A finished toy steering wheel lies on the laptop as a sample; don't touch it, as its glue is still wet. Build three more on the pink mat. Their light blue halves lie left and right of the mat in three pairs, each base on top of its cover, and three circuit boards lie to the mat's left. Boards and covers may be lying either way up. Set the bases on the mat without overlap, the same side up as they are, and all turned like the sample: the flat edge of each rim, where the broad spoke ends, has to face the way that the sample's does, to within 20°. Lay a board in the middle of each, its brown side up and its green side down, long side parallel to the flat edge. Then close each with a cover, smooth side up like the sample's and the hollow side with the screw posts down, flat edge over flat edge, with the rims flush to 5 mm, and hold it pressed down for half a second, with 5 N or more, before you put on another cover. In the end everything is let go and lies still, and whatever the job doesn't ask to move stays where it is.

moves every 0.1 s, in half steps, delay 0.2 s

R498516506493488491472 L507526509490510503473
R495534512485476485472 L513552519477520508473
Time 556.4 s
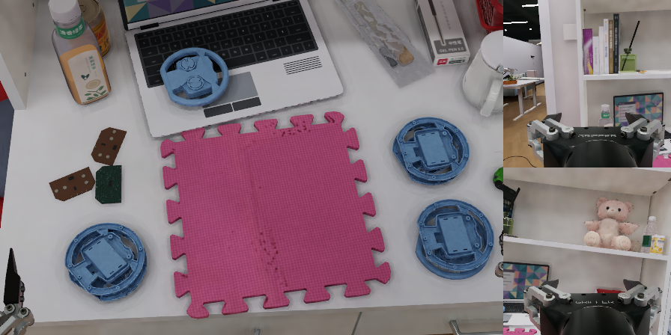C561 R580679347495492600599488504103e596683182 L432671329491505599600503509102e452682165

R501540514481472480480e610474531 L508562523473522510480e394492526
R501542514482470478495e609472539 L508560523475522510495e391486531
R499542514482470478500 L510562523475522512500
R503542514481472480500 L510562523473522510500
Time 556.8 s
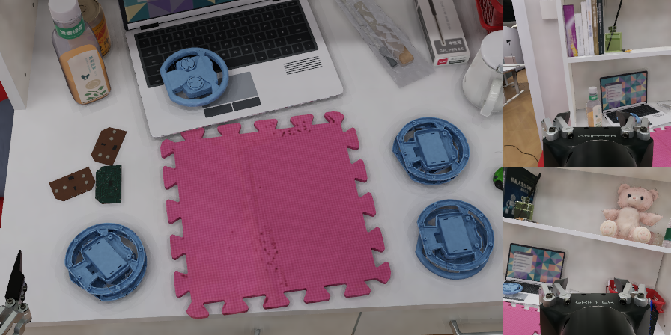C561 R579686349478504597595480523075e609680186 L435681333504520598600508494076e438681169

R501538516483472481500 L510560523473522508500
R503540516484472479500 L510562523475522510500e393464560
R503540516481472480500 L510564523475522510500e386450565
R503540516481472480500 L508566521473522510500
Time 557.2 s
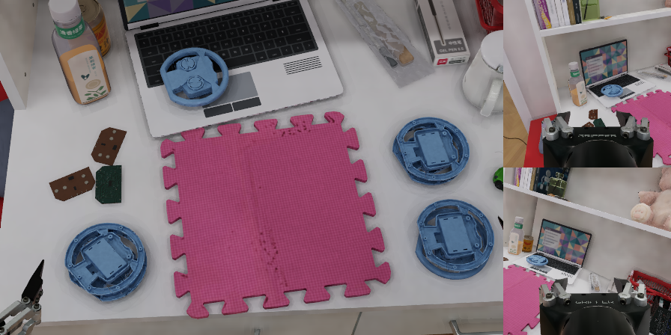C561 R578695351459521589584472546075e626675196 L438694337518539590596512476076e418678180

R503540516483472481500 L508564521473522510500
R503540516483472481500 L508562521473522510500e411436589
R501542516481470480500 L508558521475520508500e415424589
R503542516481470480500 L502556520477518510500
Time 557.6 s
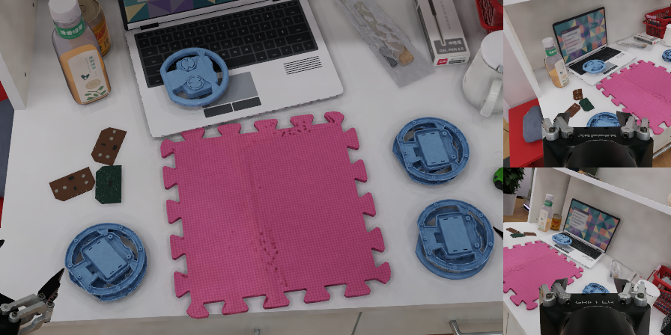C561 R577703354445538574568468566075e641669211 L442707341529557577590512457076e399669195

R505542516481472480500 L503552516479516508500
R503542516481472480500 L503548516481514507500e466458578
R503542518481472480500 L503546516481514507500e472464576
R505540518483472481500 L499542516481514509500
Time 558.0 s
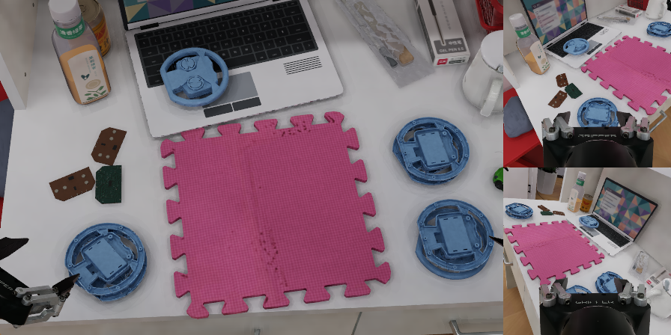C561 R577711356437555555547471583075e651660230 L444717345535570562582509444076e387658213

R505540518484472479500 L503538514483512507500
R502538520483472481500 L501536514486512505500
R498534522483474483500 L501536512486512505500
R496534524483474483500 L499532514488510505500
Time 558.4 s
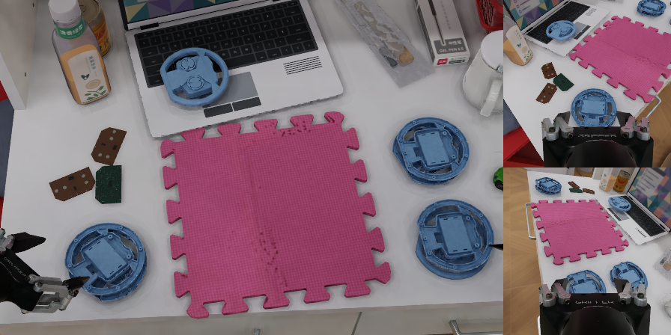C561 R577721358437571532523478595075e652658249 L446725347538578549575505434076e383653227

R496532522485474485500 L501528510488508505500
R496528520487478489500 L499522508490506503500e498480544
R497524514489484489500 L497516508494506504500
R497514510494492494500e495482538 L498510506
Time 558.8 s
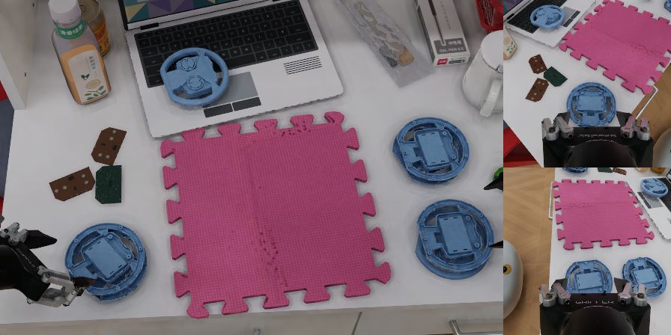C561 R577728360443581511502488599075e645664266 L447731349539584539570501429076e382649238

R497510508494492496500e499476532 L502508504496502502500
R508516505494490494500 L502508502e500488520
R500516506494492494500 L502508504496502502500
R498516504493492493500 L502510504
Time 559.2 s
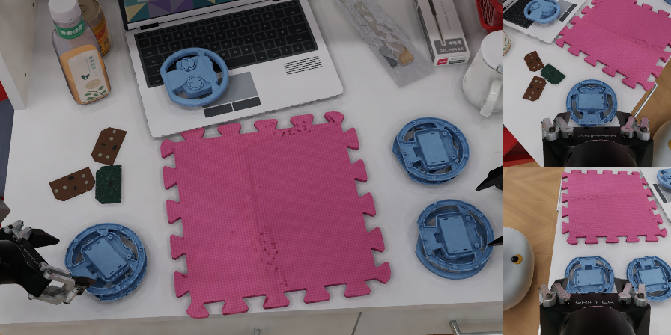C561 R577732362447585502492493599075e642662276 L447734350538585535568500427076e383648243

R498514504494490496500e491480535 L502508506496504500500
R500514506494490496500e493474536 L500508502
R506510502496496494500 L500504506
R500502504 Le499488510
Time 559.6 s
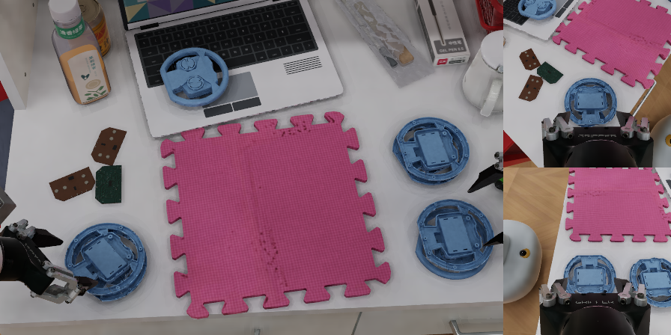C561 R576735363450587494486498599075e640661281 L447735350539586532567498425076e383647246

R500502500 Le497488508
L496498502
hold
hold
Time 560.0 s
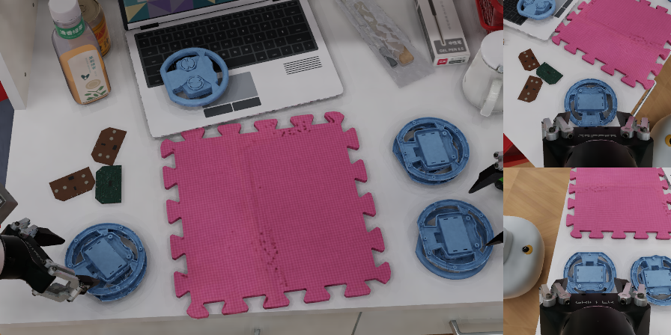C561 R576735363451587494485499599075e639660283 L448736351539586532566498425076e383646247

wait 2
R490528499500500502500
R480556498
R481556490496500504500
R487534493
R492520499e503488508
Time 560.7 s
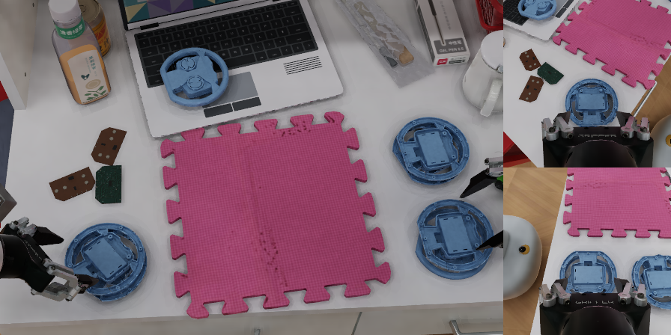C561 R574741363450587494485499599075e638662284 L447736351539586532566498425076e383646247

R490518497e505482508
R496516496
R496510498
R494508500
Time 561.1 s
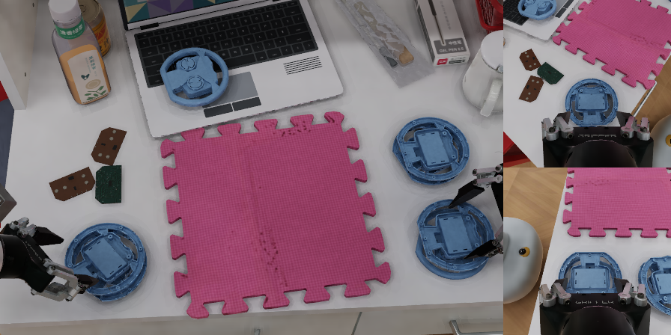C561 R572746363449586493486499599075e637662285 L447736351539586532566498425076e383646247

R496506498
R498504498e506488504
R500502498500500500479e506486504
R504500500500500498479
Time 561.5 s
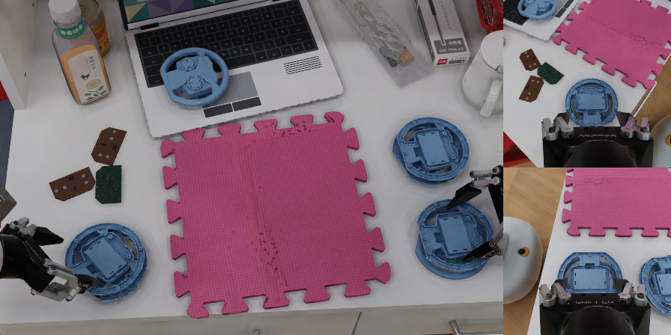C561 R571747363449586493486499599075e637662286 L447736351539586532566498425076e383646247

R500500500500500500485
R498500500500500500491
R498500498500500500491
R498500498500500500491
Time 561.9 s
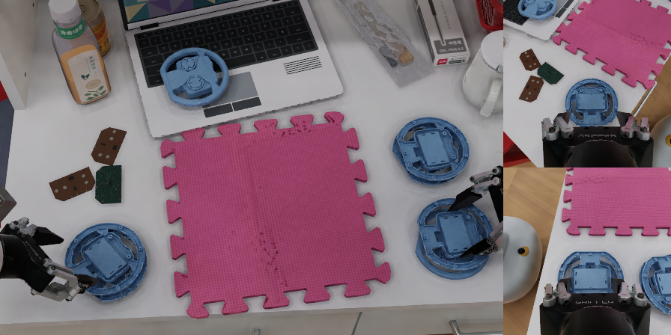C561 R571747363450586494486499599064e637660286 L447736351539586532566498425076e383646247

R486468499500498500490
R474434500500496500490
R447444506502490500490
R431478507502486500490
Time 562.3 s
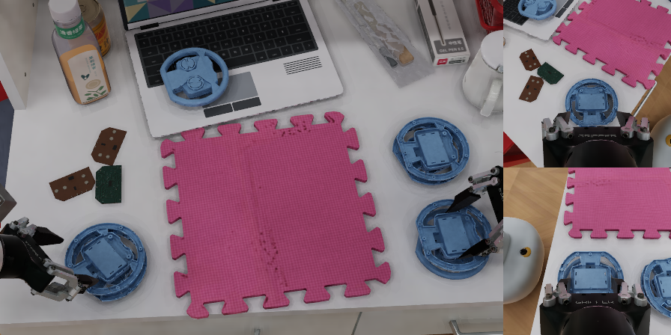C561 R570744362450586492485500599064e637660287 L447736351539586532566498425076e383646247

R428500498500486500490
R432500499500488500490e471496538
R432500503500488500490e469490542
R435500505500488500490
